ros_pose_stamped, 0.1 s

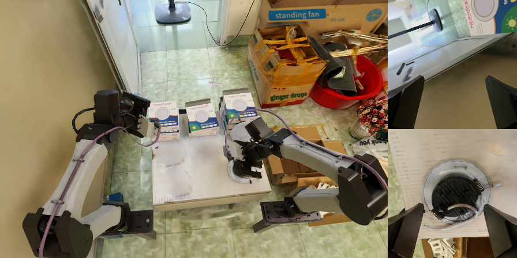R 175 -160 55, -1 49 -87, 100 -2 -2, 86. L 355 235 250, 70 -41 -59, -51 29 -81, 87. Camera -131 41 896, 51 -1 -86, -6 -100 -2
right_pose: {position: {x: 0.1752, y: -0.1599, z: 0.0545}, orientation: {x: -0.691, y: -0.677, z: -0.174, w: 0.183}}
right_gripper: {position: 0.0860}
left_pose: {position: {x: 0.3550, y: 0.2352, z: 0.2501}, orientation: {x: -0.447, y: 0.772, z: -0.394, w: 0.223}}
left_gripper: {position: 0.0866}

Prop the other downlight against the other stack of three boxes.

right_pose: {position: {x: 0.1792, y: -0.1580, z: 0.0396}, orientation: {x: -0.693, y: -0.676, z: -0.174, w: 0.182}}
right_gripper: {position: 0.0870}
left_pose: {position: {x: 0.3550, y: 0.2352, z: 0.2500}, orientation: {x: -0.447, y: 0.772, z: -0.394, w: 0.223}}
left_gripper: {position: 0.0870}
